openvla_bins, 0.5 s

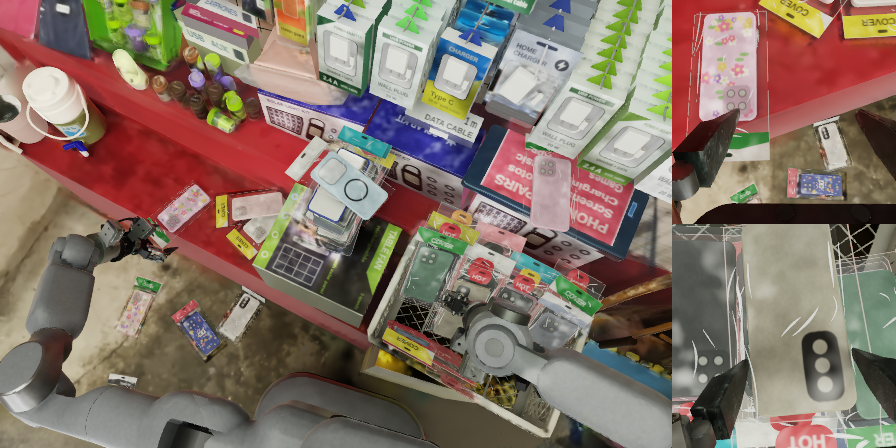R 281 161 998, 12 -7 99, -94 -31 9, 82. L -484 38 1341, 40 -12 91, 68 70 -21, 88. Camera 1392, 0 -32 -95

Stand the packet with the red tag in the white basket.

127 136 144 128 129 127 116 105 108 150 112 100 132 255
